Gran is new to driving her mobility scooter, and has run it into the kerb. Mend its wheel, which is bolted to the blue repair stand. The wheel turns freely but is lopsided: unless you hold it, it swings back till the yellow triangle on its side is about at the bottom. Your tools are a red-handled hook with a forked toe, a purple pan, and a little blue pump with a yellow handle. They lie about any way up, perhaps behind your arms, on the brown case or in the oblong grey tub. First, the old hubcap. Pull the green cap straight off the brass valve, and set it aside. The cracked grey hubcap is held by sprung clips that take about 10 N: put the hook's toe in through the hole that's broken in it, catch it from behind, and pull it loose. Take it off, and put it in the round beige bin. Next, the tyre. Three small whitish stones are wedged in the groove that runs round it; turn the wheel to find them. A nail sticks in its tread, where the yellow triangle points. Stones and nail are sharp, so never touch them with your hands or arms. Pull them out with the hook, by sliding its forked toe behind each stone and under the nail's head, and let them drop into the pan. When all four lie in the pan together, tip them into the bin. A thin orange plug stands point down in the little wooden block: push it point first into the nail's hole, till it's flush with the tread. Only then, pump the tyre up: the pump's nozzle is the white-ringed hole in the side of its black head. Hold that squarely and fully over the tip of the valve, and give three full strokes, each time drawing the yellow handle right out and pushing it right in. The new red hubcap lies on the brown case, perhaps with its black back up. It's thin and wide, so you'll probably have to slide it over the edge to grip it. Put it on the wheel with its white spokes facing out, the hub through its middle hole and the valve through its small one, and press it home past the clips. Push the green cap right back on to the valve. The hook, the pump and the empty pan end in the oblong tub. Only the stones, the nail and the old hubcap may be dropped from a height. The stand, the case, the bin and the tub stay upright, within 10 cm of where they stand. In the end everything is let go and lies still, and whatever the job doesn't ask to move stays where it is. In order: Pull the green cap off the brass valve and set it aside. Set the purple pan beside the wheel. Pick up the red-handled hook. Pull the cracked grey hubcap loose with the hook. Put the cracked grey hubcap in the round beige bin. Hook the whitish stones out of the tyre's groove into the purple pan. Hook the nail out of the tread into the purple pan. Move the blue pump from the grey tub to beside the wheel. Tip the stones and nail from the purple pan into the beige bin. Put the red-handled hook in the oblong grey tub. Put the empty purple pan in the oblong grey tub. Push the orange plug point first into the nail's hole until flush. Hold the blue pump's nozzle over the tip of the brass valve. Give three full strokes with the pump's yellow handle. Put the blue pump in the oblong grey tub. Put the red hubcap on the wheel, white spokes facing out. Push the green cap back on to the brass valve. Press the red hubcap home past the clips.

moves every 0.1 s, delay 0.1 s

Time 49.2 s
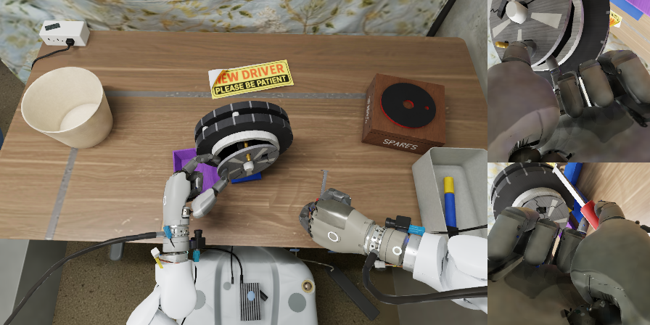C566 R539664292506567574599508485017e621610184 L485659314573525563438489577018e422646176

L500501500500500500483
hold
hold
hold
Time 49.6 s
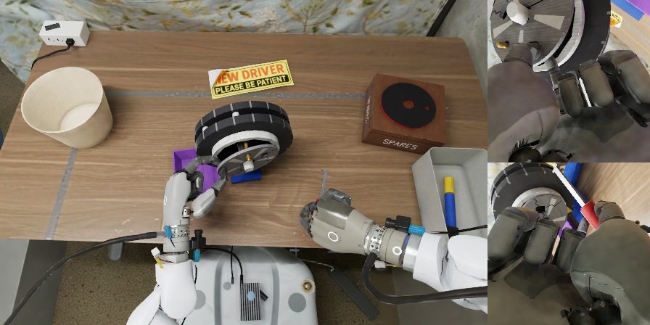C566 R539664292506567574599508485017e621610184 L485659314574525563438489577006e421646177

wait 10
L499500500497506500497
L499499500495512500497
L498497499495515501497
L498496499496516500497
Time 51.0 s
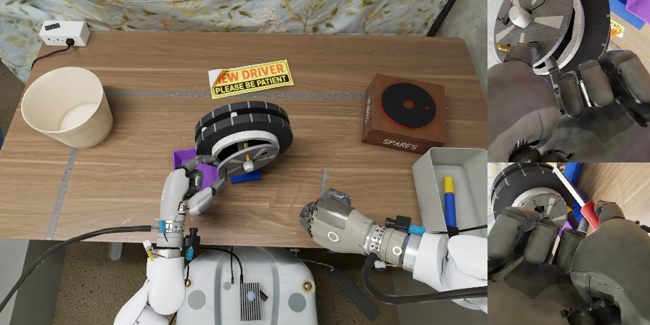C566 R539664292506567574599508485017e621610184 L485660314582528550449496586006e416644178

L498495500496515500498
L499494501496515501498
L501494494498510501498
L503494488501505501498
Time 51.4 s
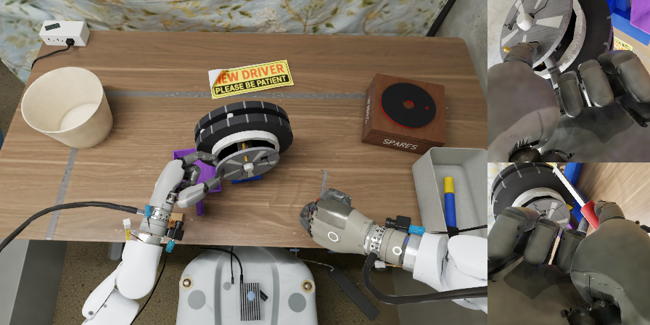C566 R539664292506567574599508485017e621610184 L484660314589532533465501594006e407641181

L505496485500503500498
L505497486
L505497488
L505497489
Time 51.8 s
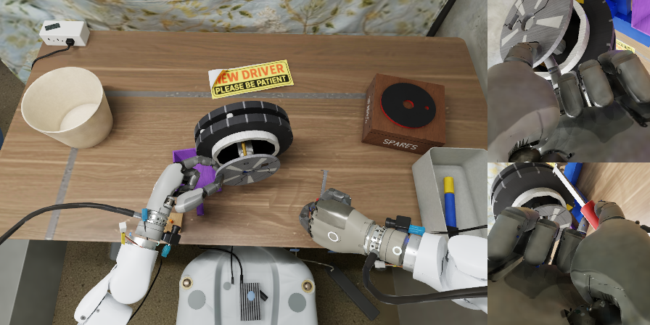C566 R539664292506567574599508485017e621610184 L485660310589532531467501594006e405640180

L505497489
L505496489
L505496490
L504496493
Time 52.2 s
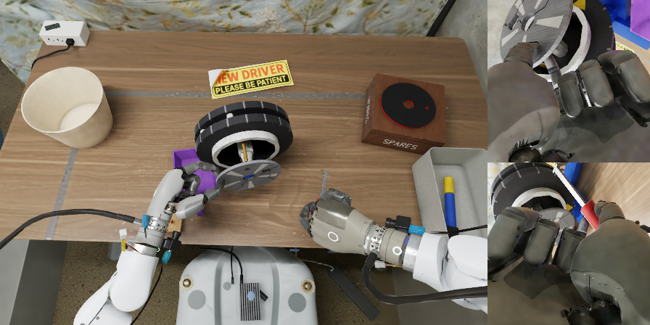C566 R539664292506567574599508485017e621610184 L485660307589532531466502594006e405639178

L504496496
L504495497
L504495497
L504495497
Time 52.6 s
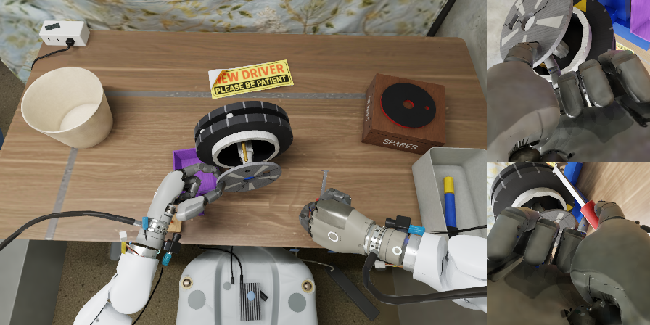C566 R539664292506567574599508485017e621610184 L486660307589532531467501594006e405638177

L503496498
L503497498
L502498498
L501499499
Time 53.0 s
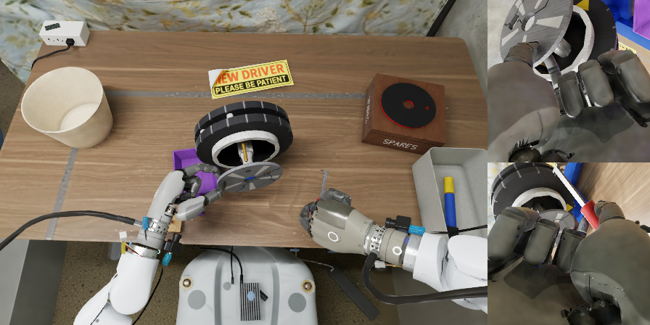C566 R539664292506567574599508485017e621610184 L486659306590532531467501594006e404638177

hold
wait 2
L491495489500499503498
L481490479500498506498
L484492482500498505498
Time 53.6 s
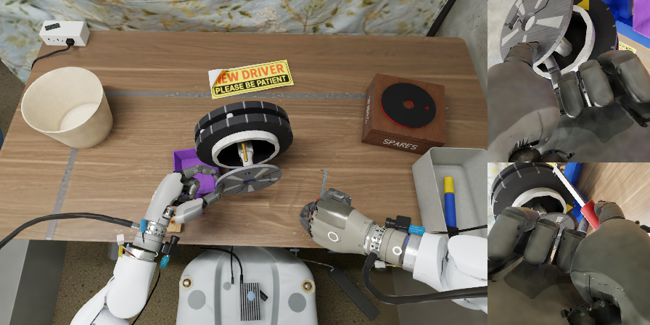C566 R539664292506567574599508485017e621610184 L483657302588535532466499594006e402635174

L479492489499497506498
L471488492499496508498
L466483493499496510498
L478490494499498506498
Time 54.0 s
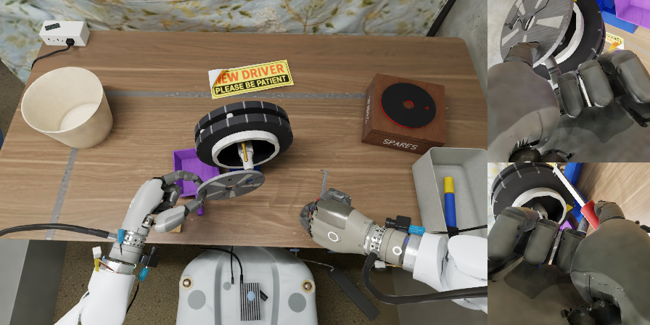C566 R539664292506567574599508485017e621610184 L473652299583544535462497593006e397627167

L477490496500497506498
L470489498499496509498
L465485499499495510498
L477490499500497506498
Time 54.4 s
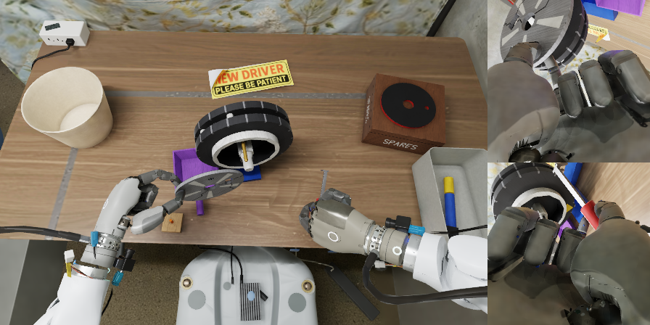C566 R539664292506567574599508485017e621610184 L463648298576553538459494591006e394619162

L477491501500496506498
L470490503499495508498
L464485505500494510498
L476490503500496506498
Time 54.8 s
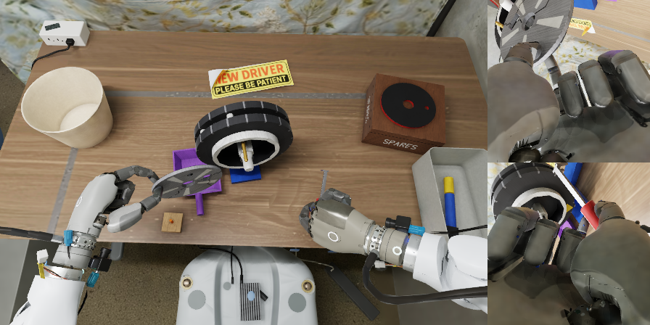C566 R539664292506567574599508485017e621610184 L452644299568561542454490588006e392614158

L476491505501496506498
L470491509500494508498
L464488512500493509498
L477490507501496505498
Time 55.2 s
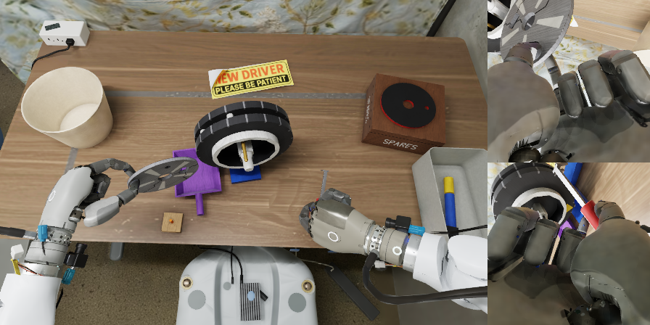C566 R539664292506567574599508485017e621610184 L443641301560566545450486586005e392612156

L477491510501495505498
L471492513500494507498
L467488517501493509498
L479490512502495506498
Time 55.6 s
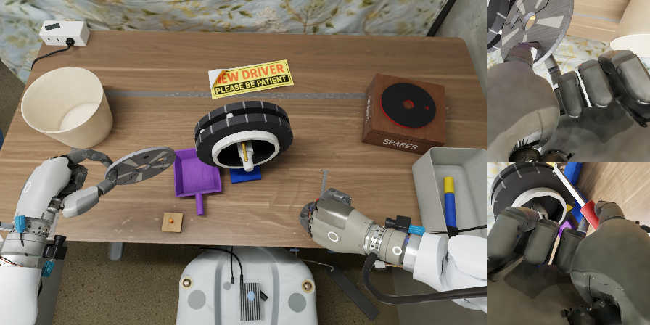C566 R539664292506567574599508485017e621610184 L431638306548572550445481581005e391611158

L480491514502496505498
L474492518501494506498
L467490522501493507498
L480492515501496504498
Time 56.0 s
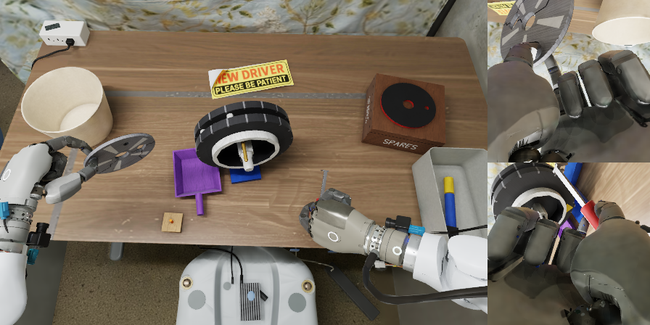C566 R539664292506567574599508485017e621610184 L421636312539575553441476577005e389612162

L480492516502495505498
L475494521502494506498
L471493525502493506498
L481494517501495504498
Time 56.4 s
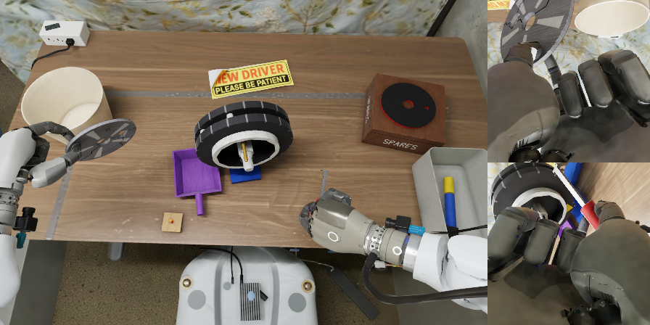C566 R539664292506567574599508485017e621610184 L412635319529577557437471572005e386614168

L483494518501495504498
L478495523502494505498
L473494527502494506498
L483495518501496504498
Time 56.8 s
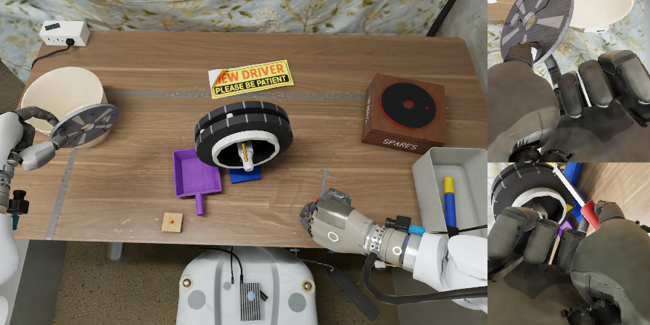C566 R539664292506567574599508485017e621610184 L405634325521578559434466568005e383615176

L483494519502495504498
L479496525502494504498
L474496529502494505498
L484495520502496504498
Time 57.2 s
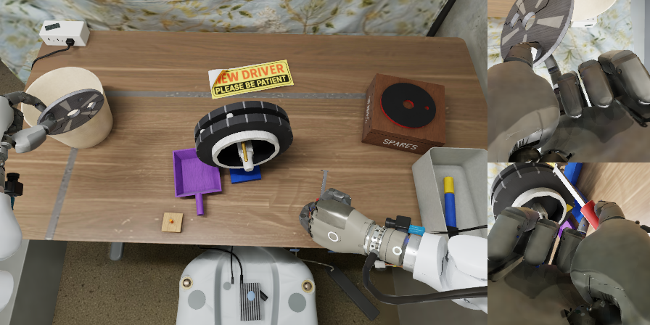C566 R539664292506567574599508485017e621610184 L396633335511578562432461562005e381615186

L484495520502495503498
L480496526502494504498
L476496531502494505498e494495534
L485495521502496503498e496495523
